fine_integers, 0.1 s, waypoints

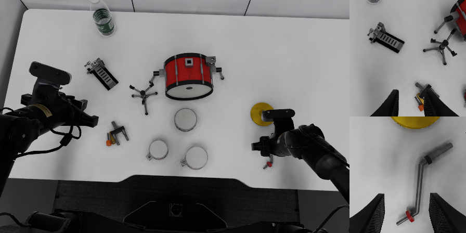R 248 -256 66, 11 -1 -99, 12 -99 3, 44. L 286 255 257, 51 -14 -85, -25 -97 1, 24. Camera 100 16 864, 27 2 -96, 6 -100 0
24847,-25605,6602,31121,1967,1634,4378,28578,25502,25690,29260,-3703,8286,2402

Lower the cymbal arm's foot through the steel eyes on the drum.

23966,-26468,6807,30890,1577,808,4458,28197,26202,25320,29492,-3102,8284,2342
